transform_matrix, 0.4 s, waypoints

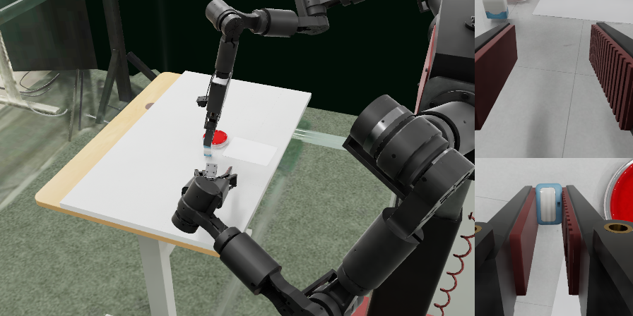R 555 -23 65, 20 4 -98, 18 -98 -1, 13. L 471 94 59, 16 -91 -37, -99 -17 0, 44. Camera 62 1068 915, 27 -74 -61, -94 -35 0
right matrix: 0.964 0.177 0.200 0.555 0.172 -0.984 0.042 -0.023 0.205 -0.006 -0.979 0.065; gripper: 0.013
left matrix: 0.062 -0.985 0.161 0.471 -0.366 -0.172 -0.915 0.094 0.929 -0.002 -0.371 0.059; gripper: 0.044

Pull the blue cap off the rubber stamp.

right matrix: 0.965 0.176 0.196 0.555 0.171 -0.984 0.039 -0.022 0.200 -0.004 -0.980 0.060; gripper: 0.009
left gripper: 0.046
